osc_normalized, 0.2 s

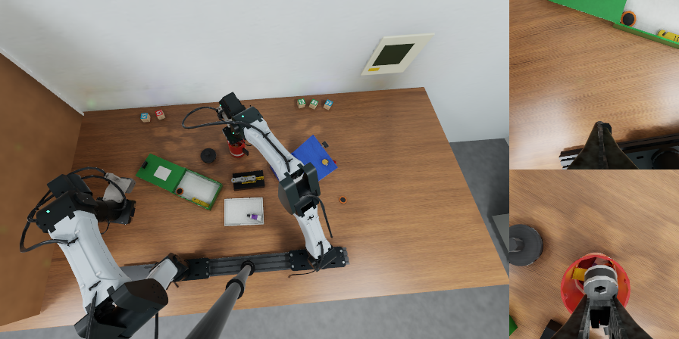R 482 20 153, 36 20 -91, 48 -88 0, 16. L 200 362 214, 20 -4 -98, -20 -98 0, 0. Camera 55 -27 896, 34 -2 -94, -8 -100 -1

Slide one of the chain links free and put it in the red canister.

[0.006, 0.003, -0.023, 0.001, -0.007, 0.000, 0.81, 0.000, 0.000, 0.000, 0.000, 0.000, 0.000, 1.00]
